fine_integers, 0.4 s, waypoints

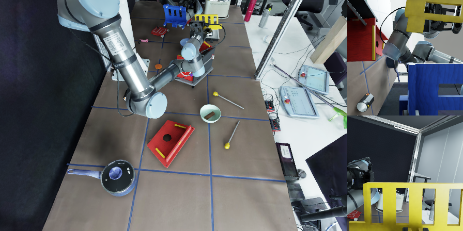R 527 -15 395, 32 94 -8, 93 -30 19, 22. L 345 113 370, -26 -95 -19, -10 -17 98, 9. Camera 404 -1125 1024, -3 57 -82, 100 7 1
52701,-1535,39476,-14403,-12562,-15311,2230,34458,11296,36963,17376,-2800,-1641,912

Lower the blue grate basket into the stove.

51987,65,39738,-13829,-11208,-14915,1,34388,11102,37027,17344,-2869,-1711,0
